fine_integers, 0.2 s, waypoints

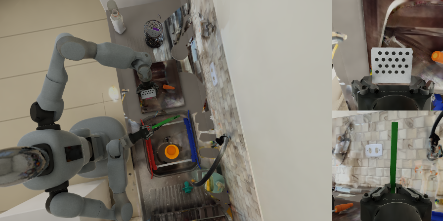R 529 59 162, 96 26 5, 26 -97 0, 12. L 489 254 57, -3 -44 -90, 100 3 -5, 92. Camera 537 16 1456, 3 9 -100, 98 -19 1
52884,5920,16223,-20234,-2644,-21281,1199,48907,25436,5742,19358,20269,-4996,9176

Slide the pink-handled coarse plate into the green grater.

52855,5975,16296,-20266,-2734,-21116,0,52584,23247,8532,16346,21155,-7754,5003
